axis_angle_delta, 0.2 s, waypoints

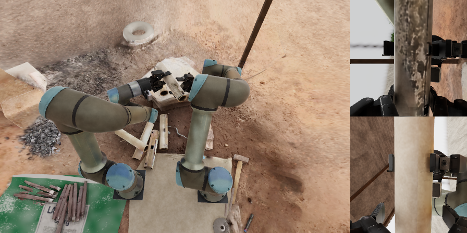R 433 2 545, -46 73 50, -26 43 -86, 87. L 498 31 543, 53 -85 -9, -4 8 -100, 51. Camera -175 -24 1287, 50 1 -87, 3 -100 1

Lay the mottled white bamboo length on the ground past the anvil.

right position: -0.2 0.3 0.2; rotation: -0.83 -0.02 -0.56 0.1; gripper: 4.8
left position: 0.0 0.0 0.0; rotation: 0.28 -0.47 0.84 0.1; gripper: 1.1
